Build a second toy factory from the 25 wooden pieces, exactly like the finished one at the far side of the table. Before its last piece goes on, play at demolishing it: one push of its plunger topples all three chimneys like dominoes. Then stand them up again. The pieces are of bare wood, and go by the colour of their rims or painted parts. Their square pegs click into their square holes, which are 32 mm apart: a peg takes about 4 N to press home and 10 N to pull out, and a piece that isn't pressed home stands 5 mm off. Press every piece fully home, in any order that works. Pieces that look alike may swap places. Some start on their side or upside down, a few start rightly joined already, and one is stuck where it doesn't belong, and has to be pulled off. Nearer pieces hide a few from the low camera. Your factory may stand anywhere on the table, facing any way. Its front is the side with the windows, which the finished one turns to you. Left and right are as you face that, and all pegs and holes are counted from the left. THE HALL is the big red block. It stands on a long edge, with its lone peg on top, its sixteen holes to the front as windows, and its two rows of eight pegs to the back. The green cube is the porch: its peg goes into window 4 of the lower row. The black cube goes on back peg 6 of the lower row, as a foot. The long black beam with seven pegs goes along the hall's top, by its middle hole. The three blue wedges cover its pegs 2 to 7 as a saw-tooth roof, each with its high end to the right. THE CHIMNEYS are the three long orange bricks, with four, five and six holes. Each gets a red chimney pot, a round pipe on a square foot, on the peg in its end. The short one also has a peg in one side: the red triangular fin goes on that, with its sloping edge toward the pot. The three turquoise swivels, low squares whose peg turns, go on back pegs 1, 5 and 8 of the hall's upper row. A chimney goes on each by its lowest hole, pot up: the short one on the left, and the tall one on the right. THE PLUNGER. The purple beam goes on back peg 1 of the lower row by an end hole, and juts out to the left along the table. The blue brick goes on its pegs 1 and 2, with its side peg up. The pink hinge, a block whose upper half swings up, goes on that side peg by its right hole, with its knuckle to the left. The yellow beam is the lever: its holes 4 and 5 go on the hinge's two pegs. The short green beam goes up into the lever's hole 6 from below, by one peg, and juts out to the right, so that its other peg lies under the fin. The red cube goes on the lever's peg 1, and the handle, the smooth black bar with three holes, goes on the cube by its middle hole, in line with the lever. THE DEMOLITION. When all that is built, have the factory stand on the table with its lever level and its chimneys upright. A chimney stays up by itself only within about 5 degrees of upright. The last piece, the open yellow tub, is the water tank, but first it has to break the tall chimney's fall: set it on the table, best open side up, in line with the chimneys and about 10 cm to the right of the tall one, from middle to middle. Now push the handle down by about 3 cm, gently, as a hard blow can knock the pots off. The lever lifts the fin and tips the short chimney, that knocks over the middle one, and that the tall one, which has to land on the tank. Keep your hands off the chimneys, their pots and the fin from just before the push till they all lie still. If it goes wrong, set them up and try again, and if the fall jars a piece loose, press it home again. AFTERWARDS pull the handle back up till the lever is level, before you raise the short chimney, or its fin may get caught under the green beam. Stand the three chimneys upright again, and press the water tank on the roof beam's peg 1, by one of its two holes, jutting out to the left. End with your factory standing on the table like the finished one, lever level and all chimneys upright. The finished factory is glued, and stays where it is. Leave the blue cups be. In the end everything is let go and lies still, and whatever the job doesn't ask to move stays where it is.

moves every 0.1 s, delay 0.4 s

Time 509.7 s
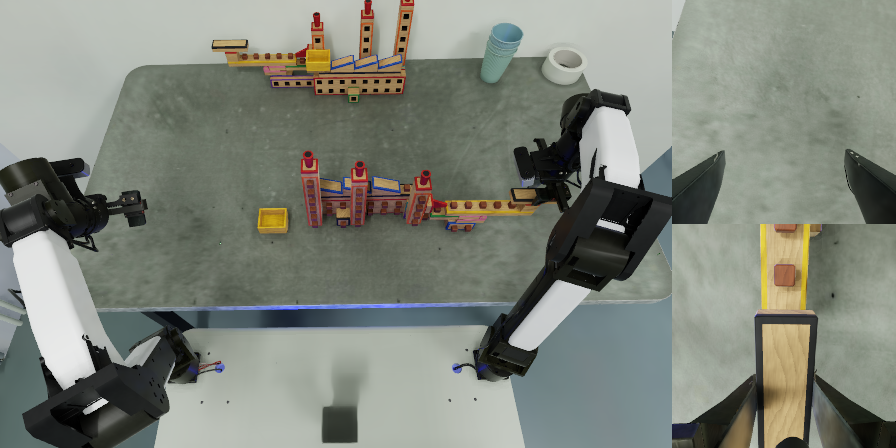C561 R602680367497600499497500600031 L398658346490582556598499519074

hold
hold
hold
R501501500500500501490
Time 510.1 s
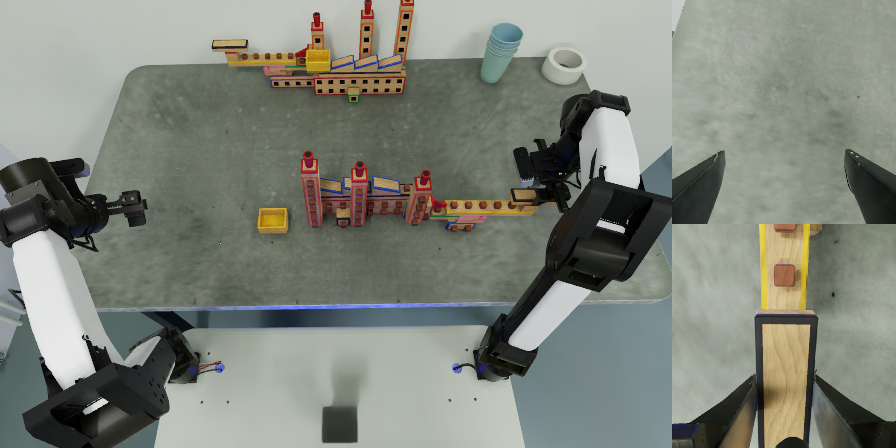C561 R602680367497600500497500600031 L398658346490582556598499519074

R501502500500500503490
R503504500500500505490
R503506500500500507490
R503506500500500508490
R503506500500499508490
R503506500500499508490
R503506500500499508490
R502506500500500508490
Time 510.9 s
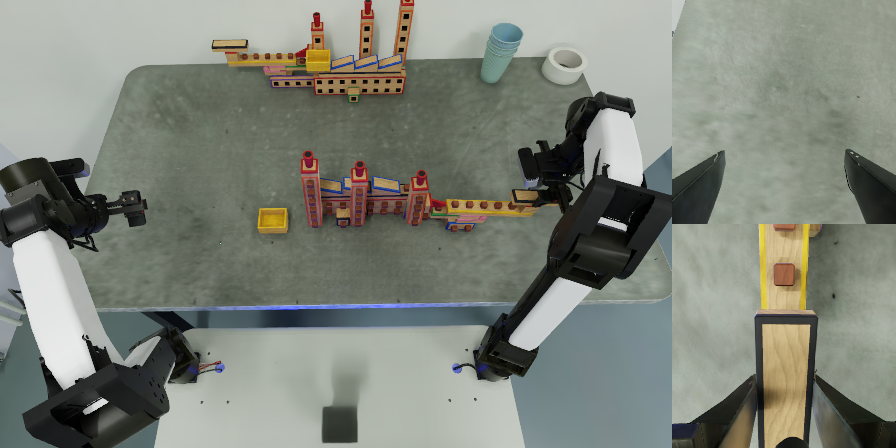C561 R603681367493600500498500600031 L398658346490582556598499519074

R502506500500500508490
R502506500500499507490
R502506500500499508490
R502505500500499506490
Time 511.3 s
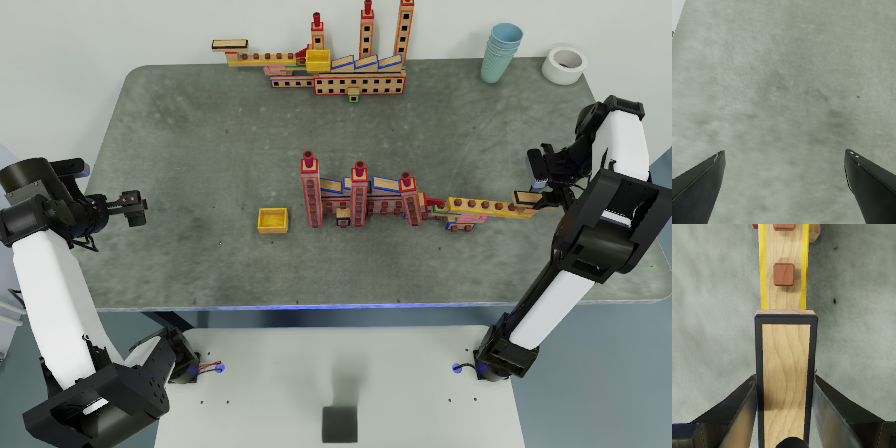C561 R604684367483599499498500600031 L398658346490582556598499519074

R501503499500500505490
hold
hold
hold
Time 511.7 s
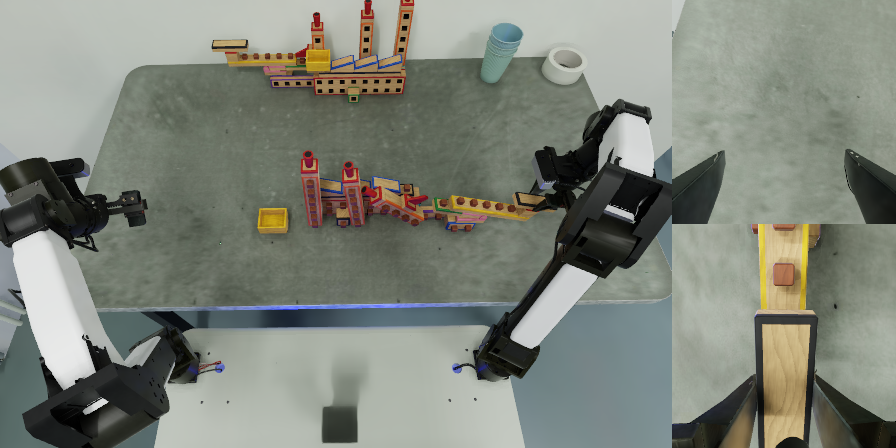C561 R605686367473596499498500600031 L398658346490582556598499519074

hold
hold
hold
hold
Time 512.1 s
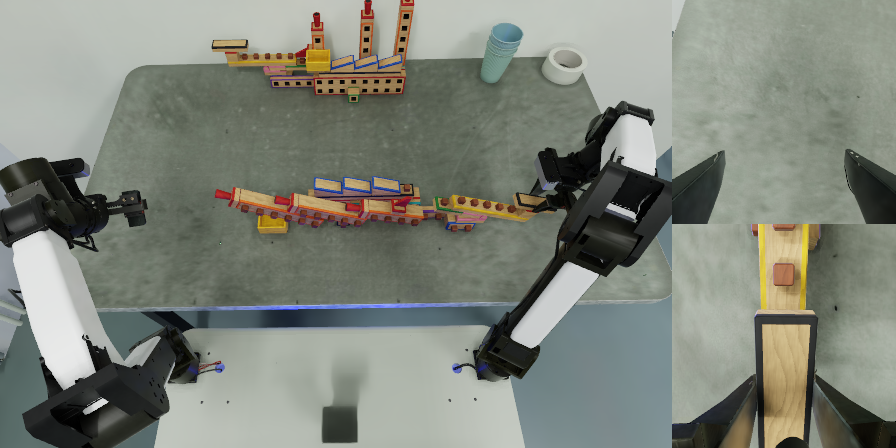C561 R605687367471596499498500600031 L398658346490582556598499519074

hold
hold
hold
hold
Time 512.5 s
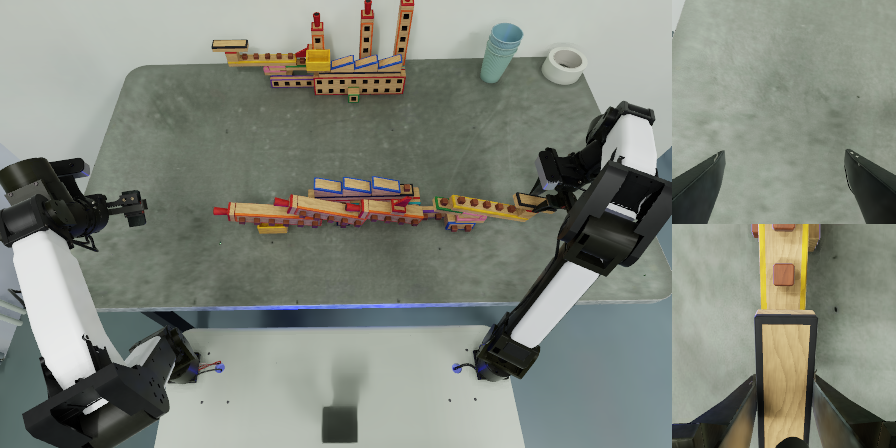C561 R605687367470595499498500600031 L398658346490582556598499519074

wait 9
R499499500500500498490
R499497500500500496490
R498494501500500493490
R496492501500500491490
R496491500500500490490
R496491500500501490490
R495491500500501490490
R495491500500501489490
R495492500500501489490
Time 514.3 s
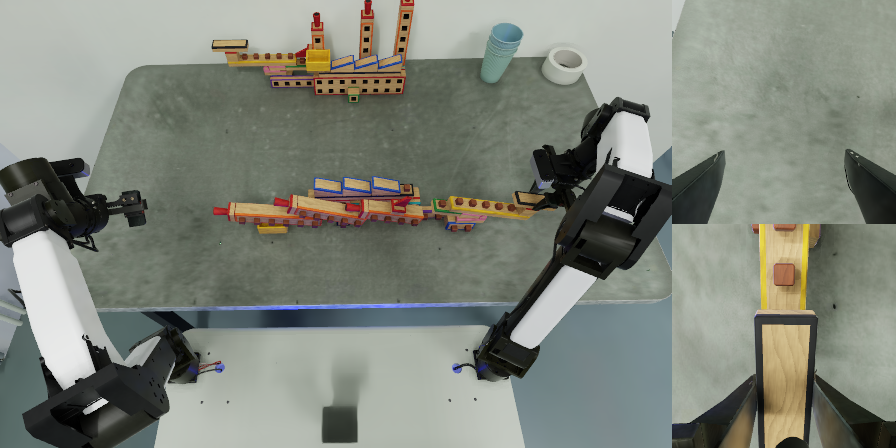C561 R604685368478598499497500600031 L398658346490582556598499519074

R495492500501501490490
R495494500501501492490
R496495500500501494490
R497497500500501497490
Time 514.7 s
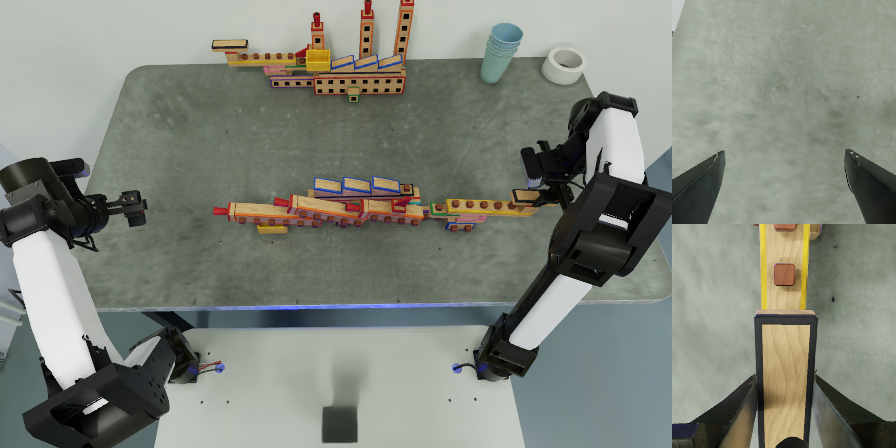C561 R603681368491600499496500600031 L398658346490582556598499519074

R498498500
R498499499
R498499500
R498499500
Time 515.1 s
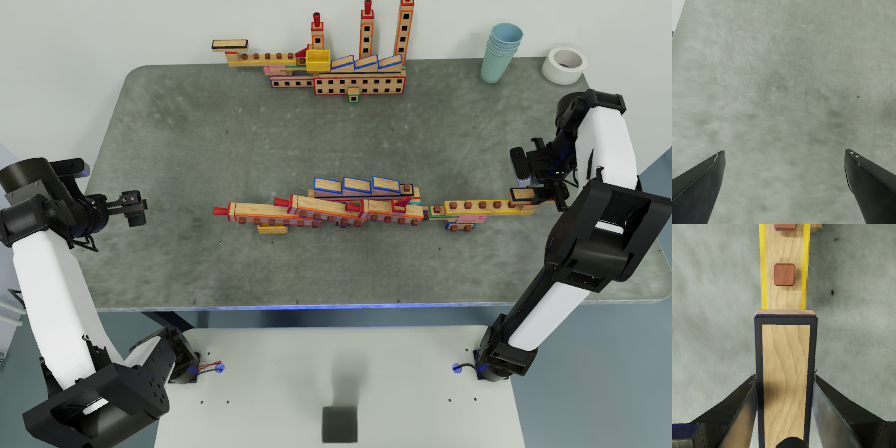C561 R602679368501600499496501600031 L398658346490582556598499519074

R498499500
R498499500
hold
hold
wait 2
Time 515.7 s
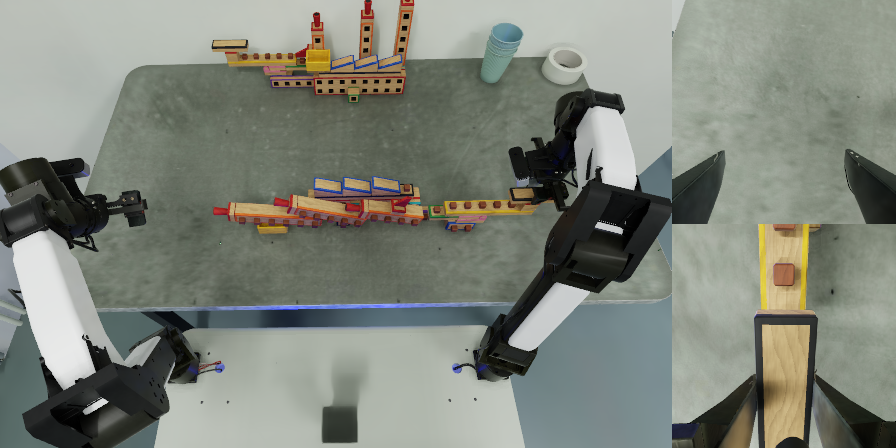C561 R602679368502600500497501600031 L398658346490582556598499519074

R500500500500500500517
R500500499500500500517
R500500500500500500515
hold
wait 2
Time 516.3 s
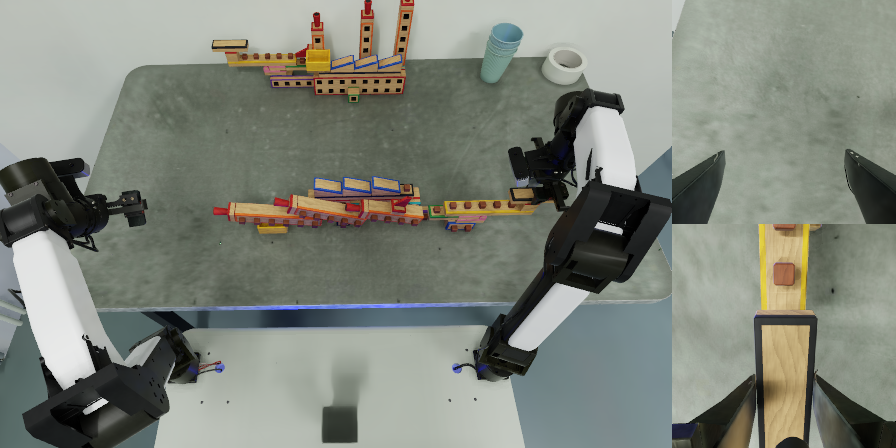C561 R602679367503600499497501600039 L398658346490582556598499519074

hold
R496484501
R493468501
R479462499500500499473
R467466496499500498473
R462476496499501497484
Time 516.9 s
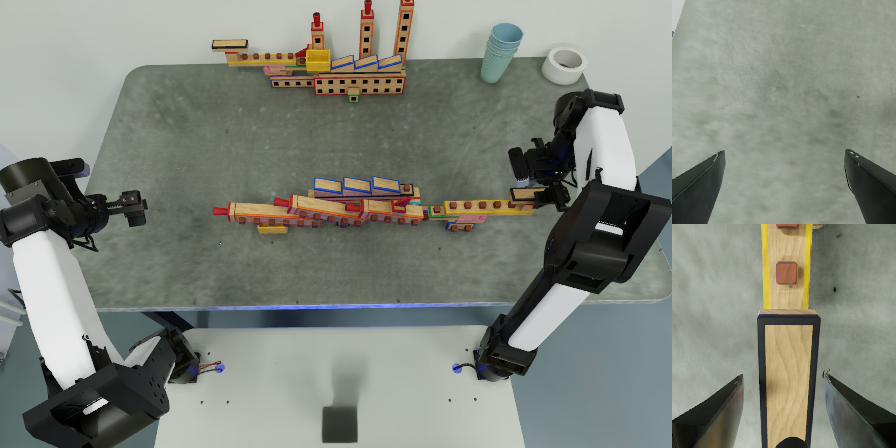C561 R602678367503600499497501600047 L398658346490582556598499519074

R465484497500502496500
R466490498500502495500
R465494499500502495500
R464497499500502495500
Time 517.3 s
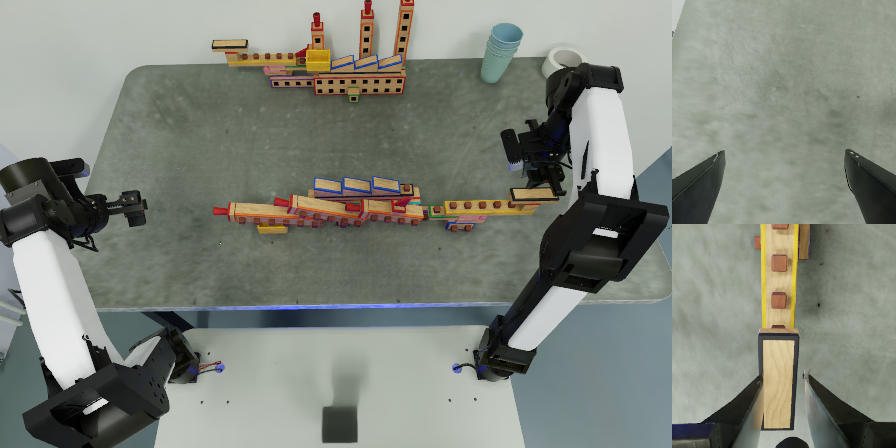C561 R595667368504600500496500600023 L398658346490582556598499519074

R464499499500502496500
R479499500501502497500
R479501500501502497500
R473502501501502496500
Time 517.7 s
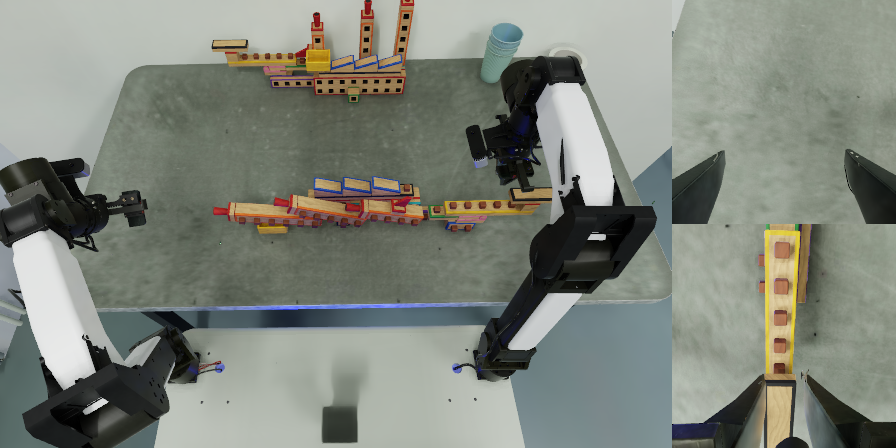C561 R578662367509600500495500600021 L398658346490582556598499519074

R464504501500501496500
R477503501500502497500
R480503501501502496500
R474504501501502495500
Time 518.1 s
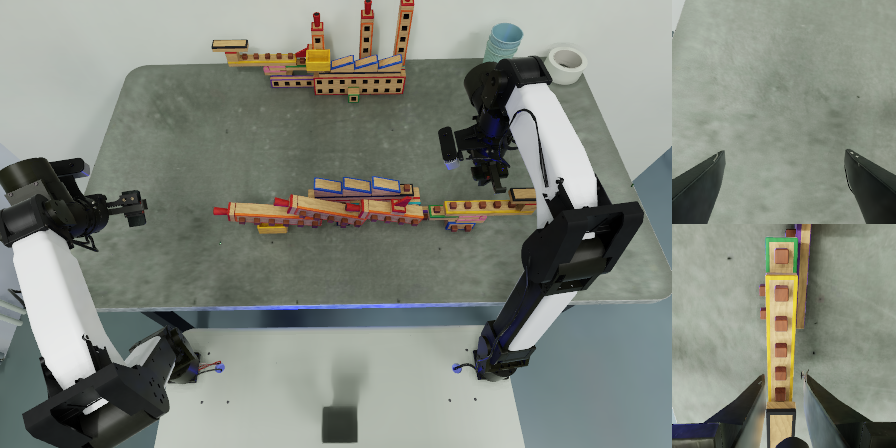C561 R568662367513599500497500600021 L398658346490582556598499519074

R465507501501501496500
R477505501501501497500
R480507502501502497500
R476510502501502496500
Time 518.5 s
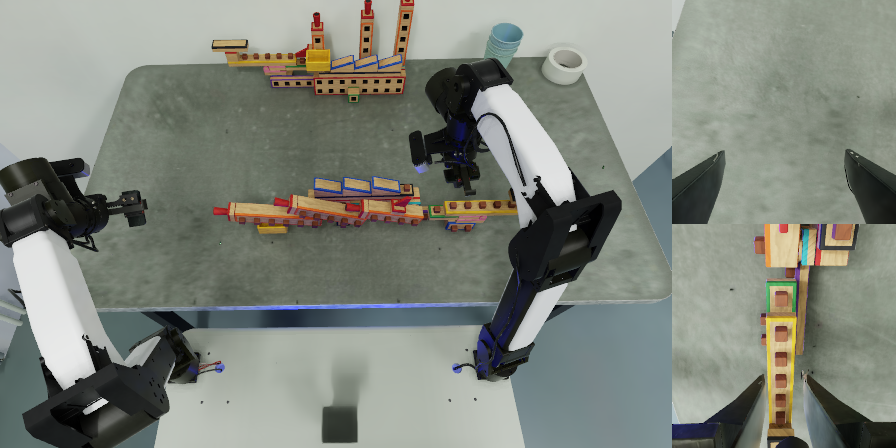C561 R557664366517599500497500600021 L398658346490582556598499519074

R471513501500501497500
R479509502
R486508503502501498500
R488509503502501497500
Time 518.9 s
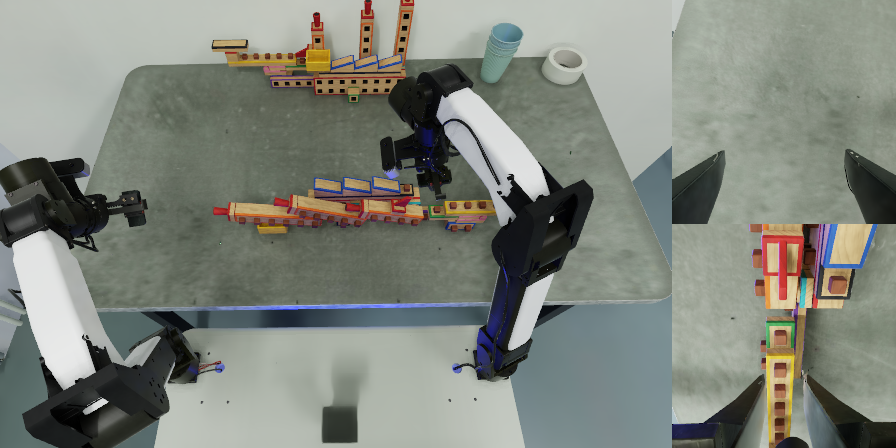C561 R546667366521598501497500600021 L398658346490582556598499519074

R488509503
R491508503
R493505503
R493505503
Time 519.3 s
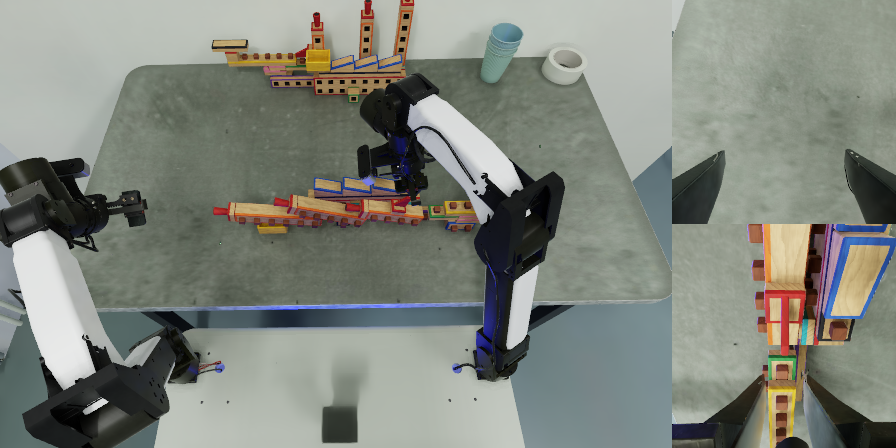C561 R537671365523597500497501600021 L398658346490582556598499519074

R494505503501500498500
R494505503
R494505503
R496503503
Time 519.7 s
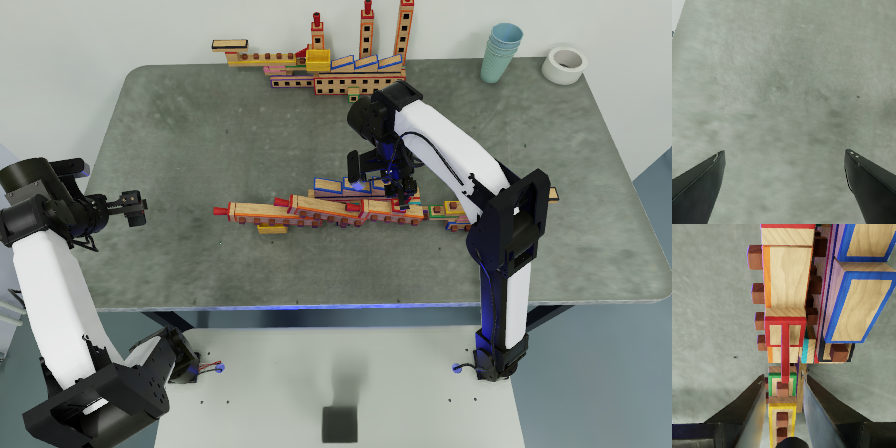C561 R534674365524597500497500600021 L398658346490582556598499519074

R499501503
R500500503
R501500503
R501500503
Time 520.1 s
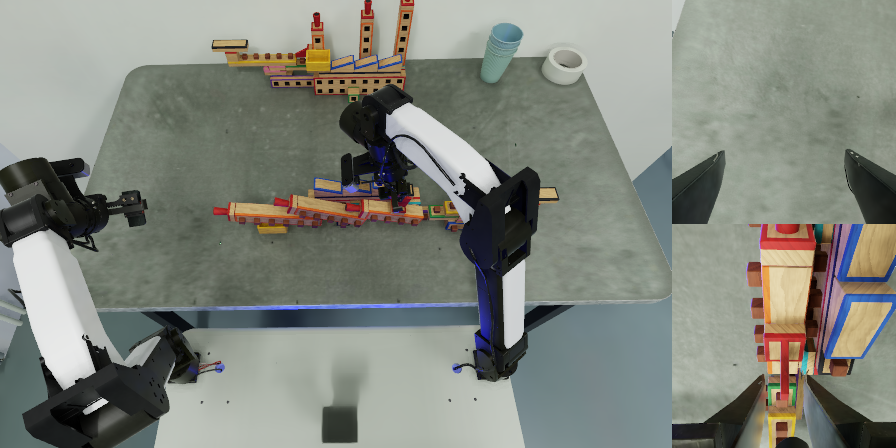C561 R531675365526597500497501600021 L398658346490582557598499519074

R501500503
R500500502
hold
hold
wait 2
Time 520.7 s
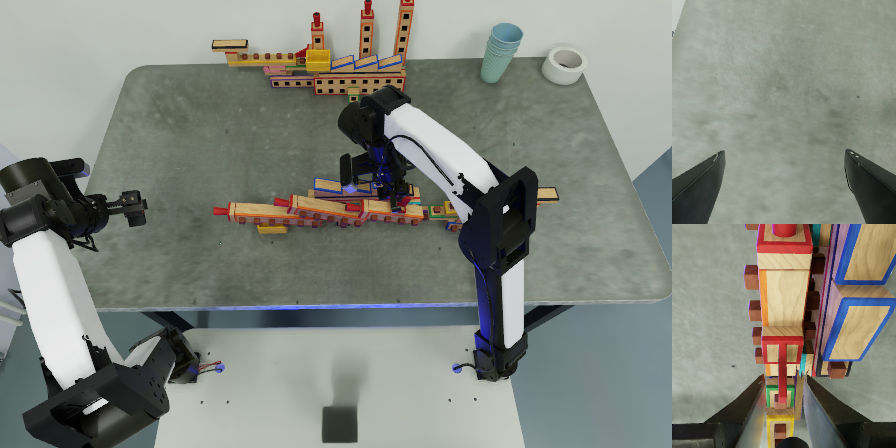C561 R531676366526597501497500600021 L398658346490582557598499519074

R502507500
R504512500
R505514500500500499500
R504507501
R503505500
R503505499
R503506499
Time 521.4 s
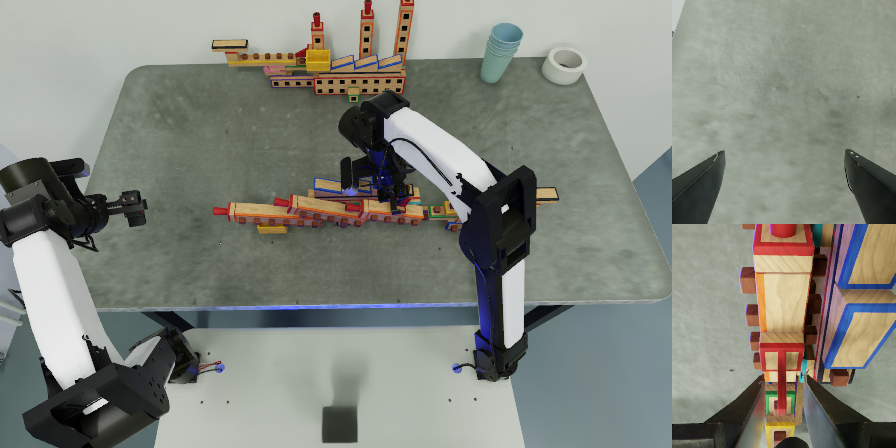C561 R531678366527596501497500600021 L398658346490582557598499519074

R503507500
R504507500500500499500
R504506500
R503503500
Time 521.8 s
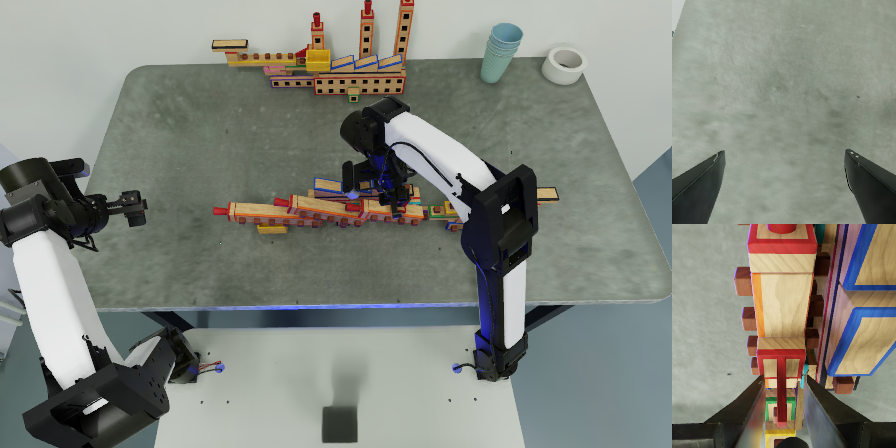C561 R533682366527596501498499600021 L398658346490582557598499519074

R502502499
R502502499499500500479
R502502499499500500479
R502501499499500500491
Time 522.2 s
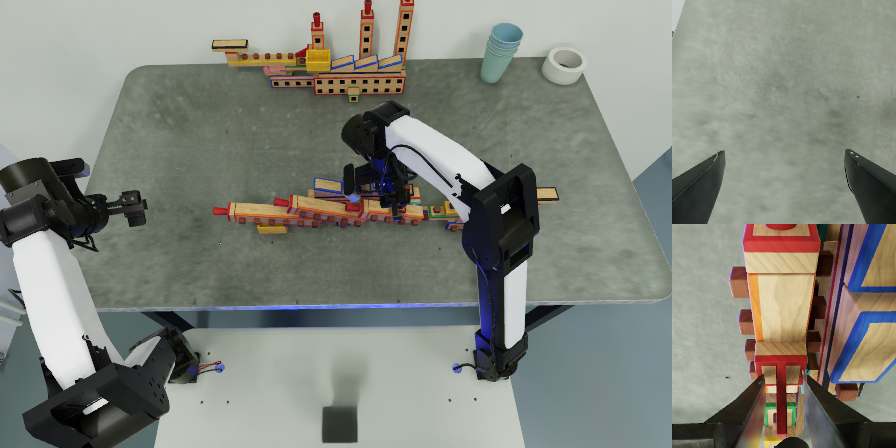C561 R533684366528596501498499600021 L398658346490582557598499519074

R502501500500500500495
R501501500500500500495
R501501500500500500495
hold
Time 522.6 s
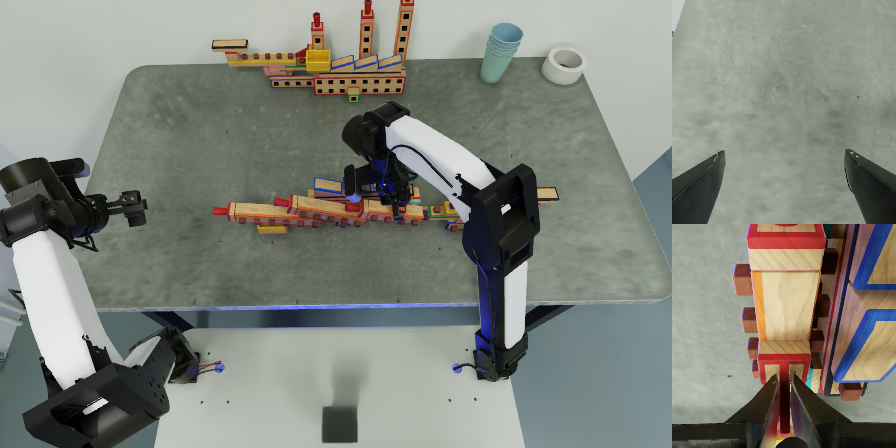C561 R534684366528596501498500600006 L398658346490582557598499519074

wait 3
R503499500499500503495
R504498500500500507495
R507497500500500513495
R507496500500499517495
R508496501500499520495
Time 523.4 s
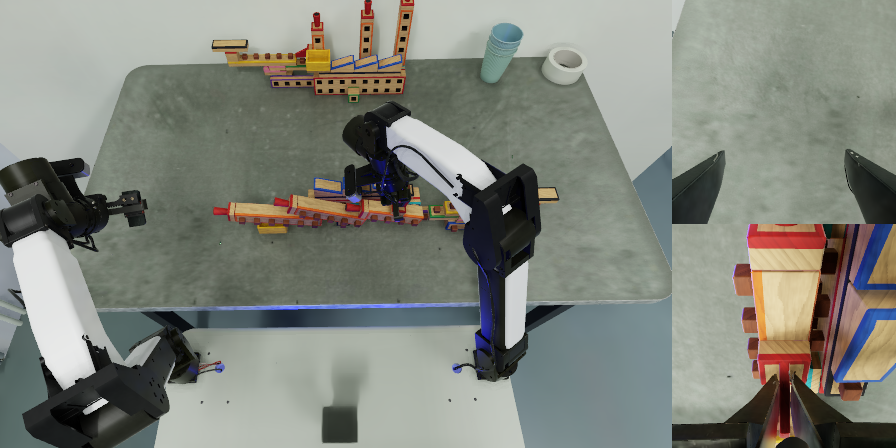C561 R534684366527596501498500600006 L398658346490582557598499519074

R508496501500499520495
R508497501500499520495
R508497500500499519495
R509498500500499519495
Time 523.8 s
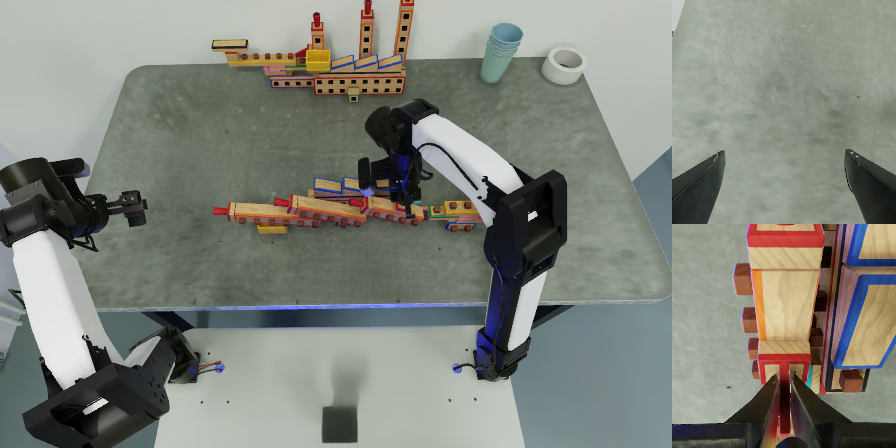C561 R536682366509600500498500600006 L398658346490582557598499519074

R509498499501498519495
R509499499501498520496
R509500499501498519496
R509500499500499519495
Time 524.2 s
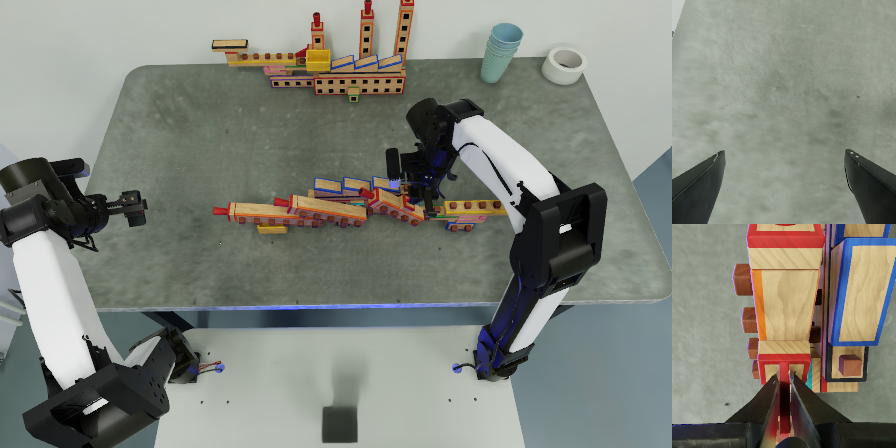C561 R539681366482598499499501600006 L398658346490582557598499519074

R508501499500499519495
R509501499501499519496
R509502500501498519496
R509503500501498519496
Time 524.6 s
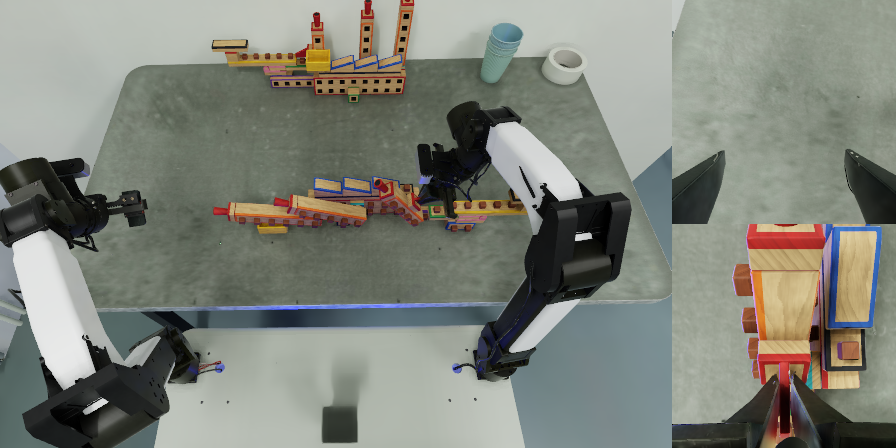C561 R543681366457590499499500600006 L398658346490582557598499519074

R509503499501498517496
R506502499501499511496
R504502499501499509496
R505502500501499510496
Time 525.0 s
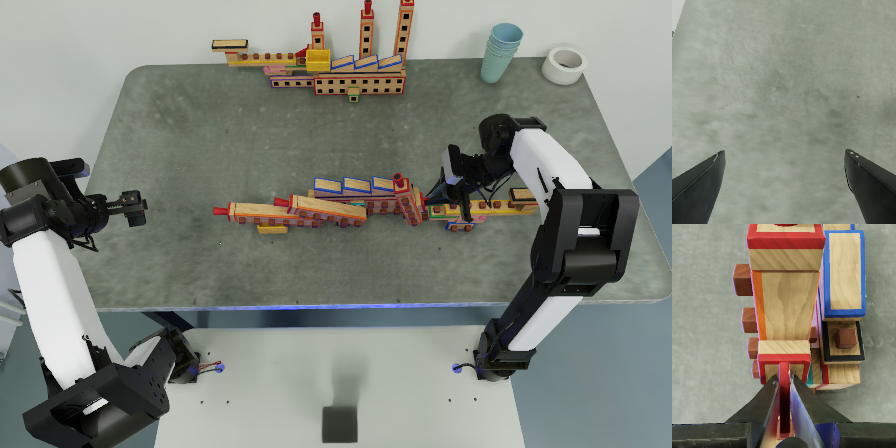C561 R547681366435576499499501600006 L398658346490582557598499519074

R506503500500499512496
R503502500500499508496
R503502500501499506496
R503502501501499506496
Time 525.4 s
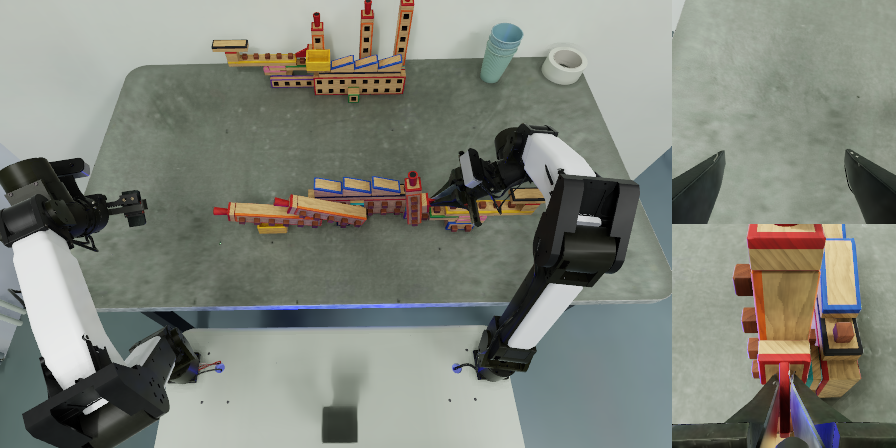C561 R549682366422563499499500600006 L398658346490582557598499519074

R502501501501499505496
hold
hold
hold
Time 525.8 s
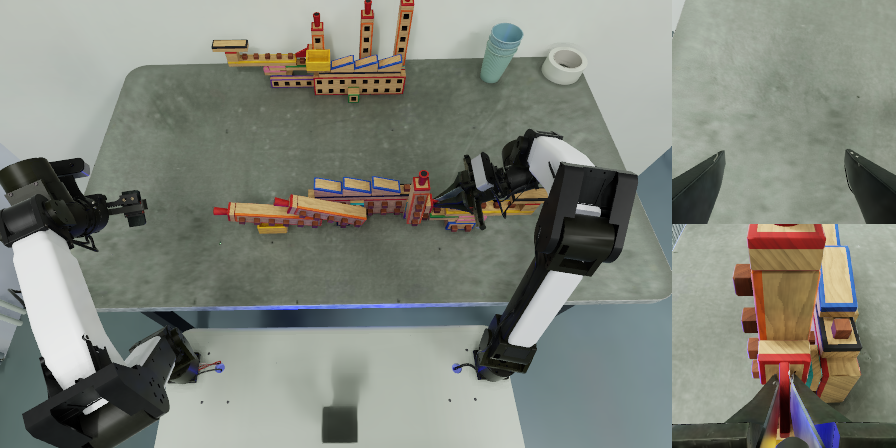C561 R551683366415553499499500600006 L398658346490582557598499519074

hold
R500500501 L511506509503497497460
R500500500 L522511518506495493460
L522510519507493493472
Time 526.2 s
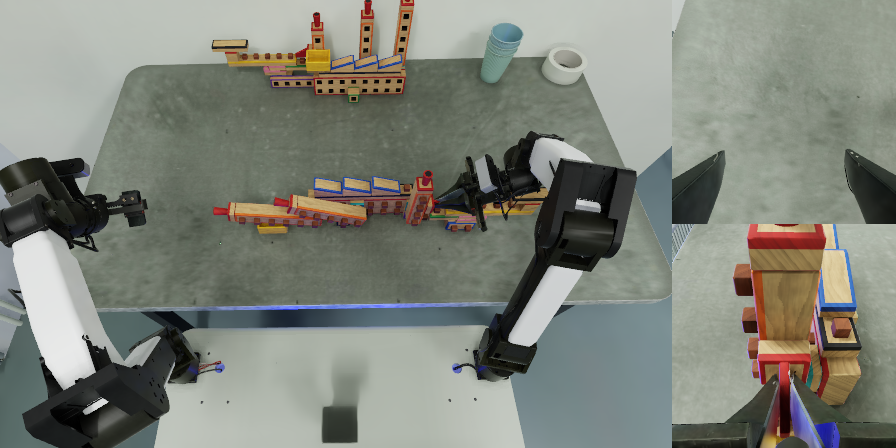C561 R551684366413550499499500600006 L398658346490582557598499519074

R501500500500500500517 L522508519508492492491
R501500500500500500517 L525509520509491491500
R500500499500500501513 L526509519509492490500
R509492498 L527508517510492489500
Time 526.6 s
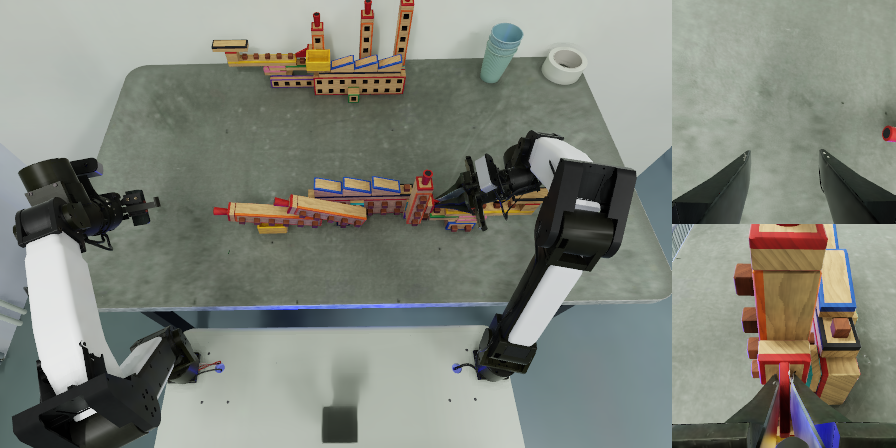C561 R551684366413550499498500600006 L404661350493580559598493521039

R519486498500501501500 L530507516510492487500
R521485497 L525505513509492489500
R520482494503499496500 L526504510508492487500
R522478492506498493500 L530505509509493485500
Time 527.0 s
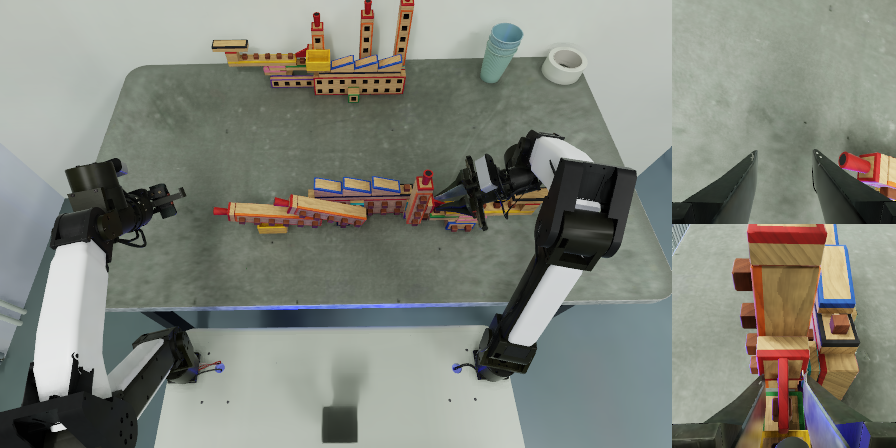C561 R552684366414551499498499600021 L413665355497576565595482526034

R518480493506499494500 L525504507507494488500
R513482492508499493500 L525502504507494487500
R511482491510499490500 L529503502507494484500
R508485493508499492500 L522503502505495487500
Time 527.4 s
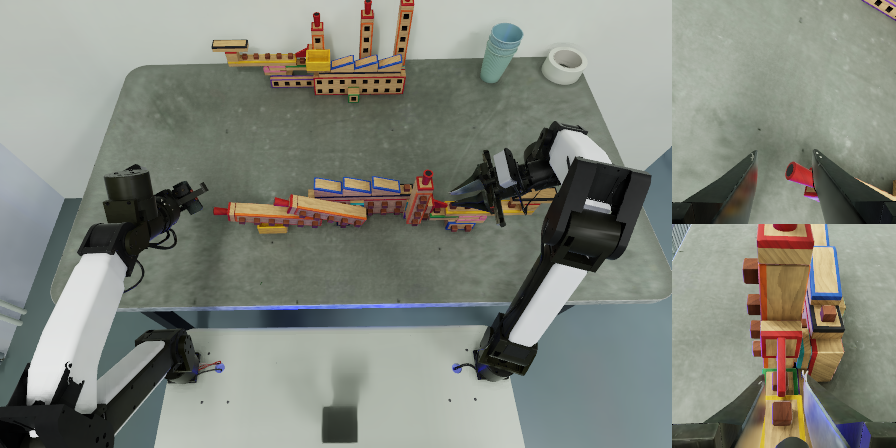C561 R560678366415553501499496600021 L426668360504568574588463530034

R503495496503499497500 L523501500505495486500
R500500498 L528502498506495483500
L533504494505496480500
R499499498 L532502493505496478500
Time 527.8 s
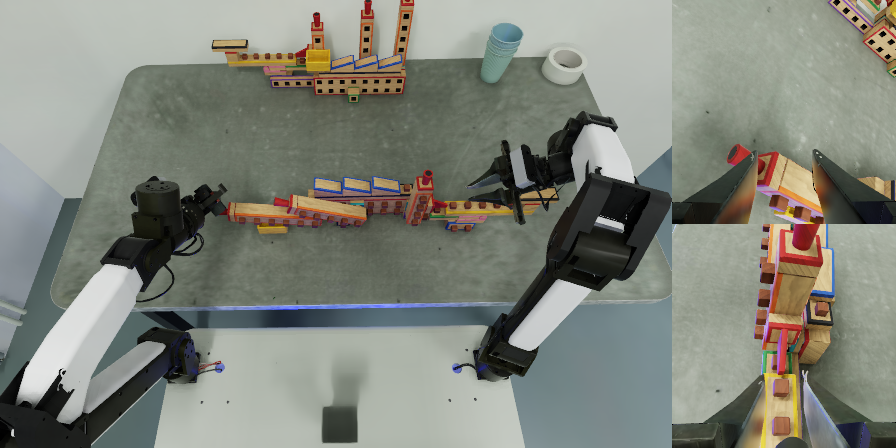C561 R566672365421561507497485599021 L436670361511561578580448530034

R499499498 L518499496504496486500
L515499496503497487500
L516500494502497487500
L517502493501498486500
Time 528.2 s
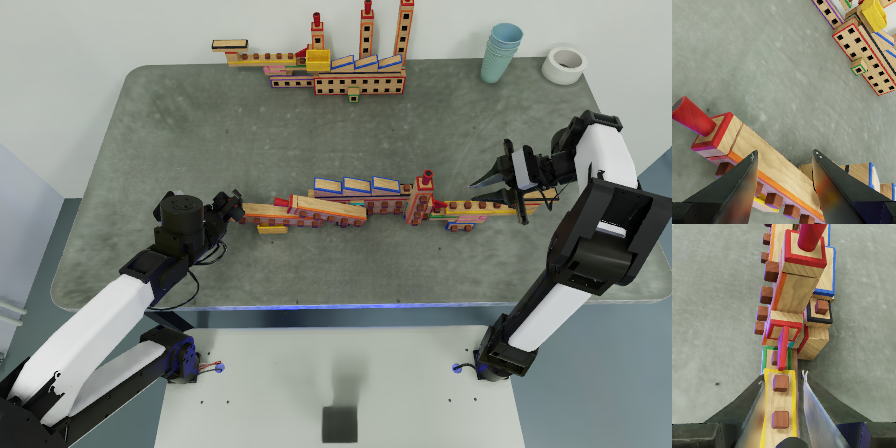C561 R567671364423563508495482598021 L449672359522553582565429528034

L509499497501498491500
L506500499501498493500
L507501500501498494500
L508503500501498494500
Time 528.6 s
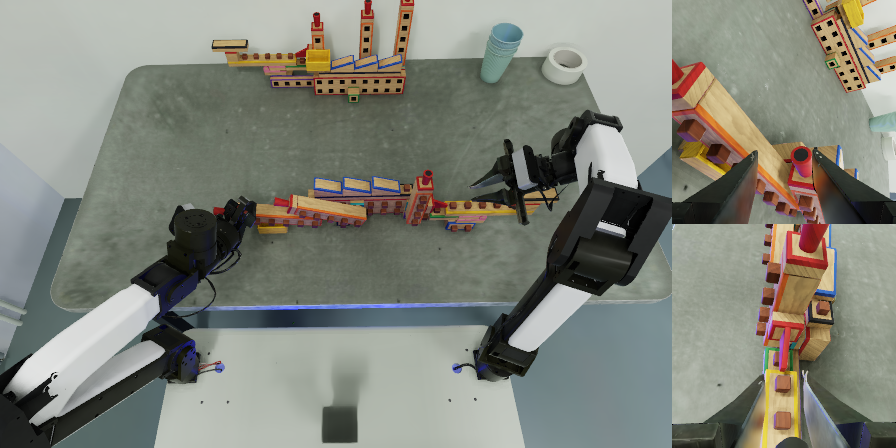C561 R567670364423563508495482598021 L457673357530546584551418527034

L507501500501498494500
L506501500501498495500
L505501500500498495500
L505502500500498495500
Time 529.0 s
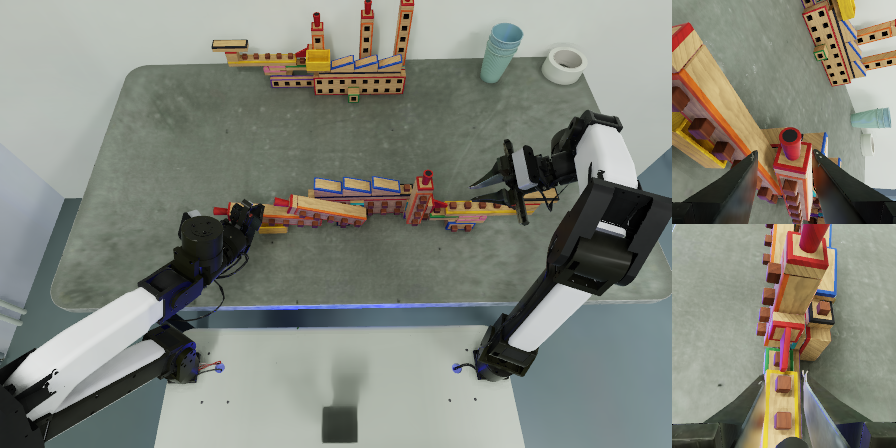C561 R567670364423563507495483598021 L461674356534542584542413527034

L504502500500499496500
hold
hold
hold
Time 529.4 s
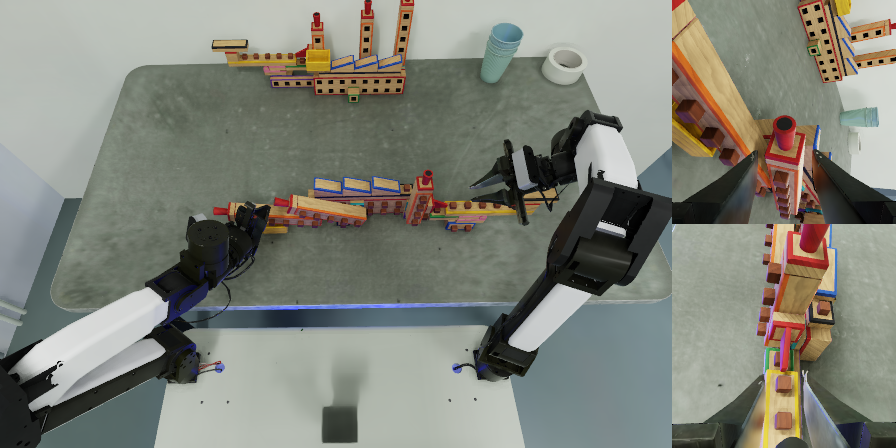C561 R567670364423563507495483598021 L464674355537540584536411527034

hold
hold
hold
hold
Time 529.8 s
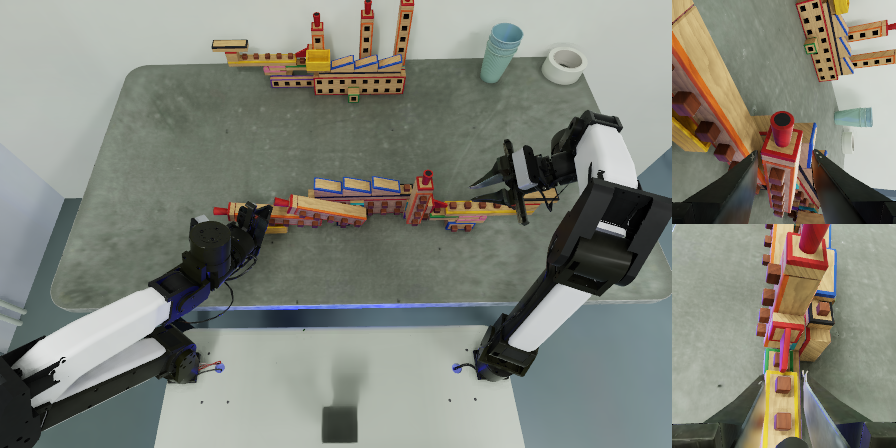C561 R566670364422563508496483598021 L465674355538539584533410527034

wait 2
L503504509
L507507516501499500500
L508505518
L506498512
L505498510
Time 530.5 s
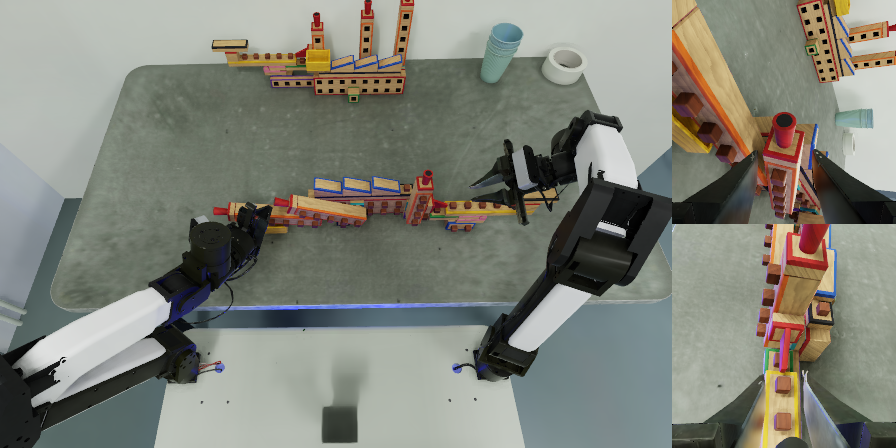C561 R566670364422563508496482598021 L465675356537539584533410527034

L505500509
L505501509
L505500508
L505501508
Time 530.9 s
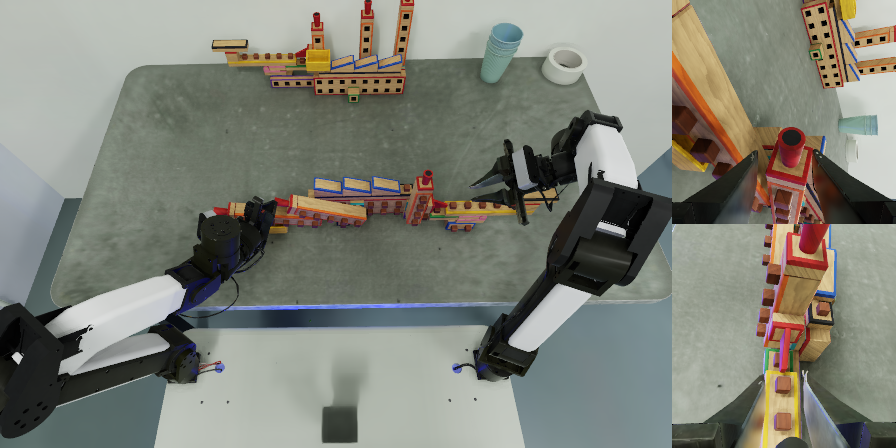C561 R566670364422563508496482598021 L467678361535539585533410528034

L505501507
L504500507
L504500506
L503499503
